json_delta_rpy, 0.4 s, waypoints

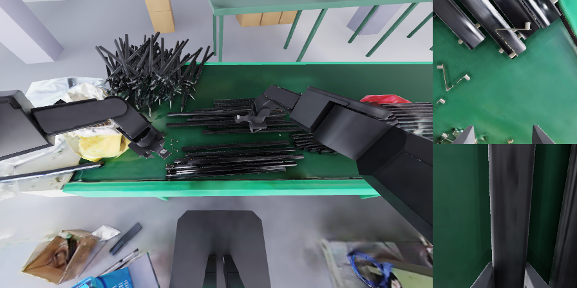R 636 -163 12, 0 0 -100, 100 4 0, 19. L 463 261 106, 1 -1 -100, -81 59 -2, 39. Base. Camera 220 25 586, 50 0 -87, 0 -100 0

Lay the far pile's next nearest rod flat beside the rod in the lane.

{"right": {"position": {"x": -5.7, "y": -0.2, "z": 14.1}, "rotation": {"roll": -1.6, "pitch": 0.7, "yaw": -0.4}, "grip": 0.00}, "left": {"position": {"x": 0.2, "y": 0.9, "z": -1.0}, "rotation": {"roll": 0.5, "pitch": 0.4, "yaw": 0.6}, "grip": 0.40}}
